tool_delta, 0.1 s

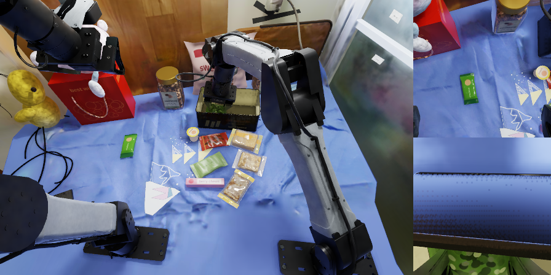R 8 509 515, -15 99 7, 98 16 -13, 46. L -245 241 377, 4 86 50, 99 1 -10, 98. Camera 542, -4 79 61, 100 5 0

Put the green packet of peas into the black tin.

R501500502500500501455 L500500500
